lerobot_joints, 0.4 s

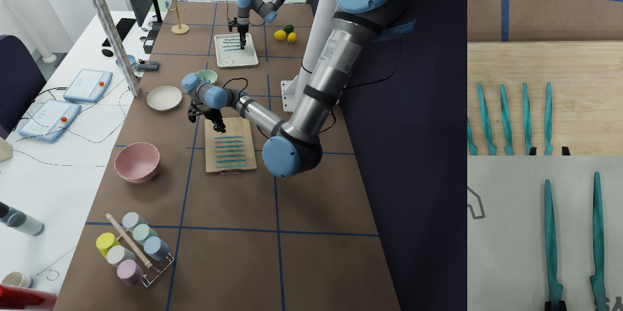R joints 39 -95 104 -61 115 52, 366 -476 20, 0 -1 -100, 15 -99 1, 10. L joints -49 -116 -92 -80 -140 -46, 451 332 88, -37 -4 -93, 10 -99 1, 27. Camera 375 1115 994, 2 -57 -82, -100 -3 0
{"right_j1.pos": 38.7, "right_j2.pos": -95.3, "right_j3.pos": 104.2, "right_j4.pos": -60.8, "right_j5.pos": 114.8, "right_j6.pos": 52.0, "right_grip.pos": 11, "left_j1.pos": -49.3, "left_j2.pos": -115.6, "left_j3.pos": -92.4, "left_j4.pos": -79.9, "left_j5.pos": -139.6, "left_j6.pos": -46.3, "left_grip.pos": 31}

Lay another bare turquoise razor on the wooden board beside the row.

{"right_j1.pos": 41.8, "right_j2.pos": -95.2, "right_j3.pos": 114.6, "right_j4.pos": -72.5, "right_j5.pos": 116.7, "right_j6.pos": 44.0, "right_grip.pos": 0, "left_j1.pos": -50.0, "left_j2.pos": -116.2, "left_j3.pos": -96.4, "left_j4.pos": -77.7, "left_j5.pos": -141.8, "left_j6.pos": -54.9, "left_grip.pos": 31}
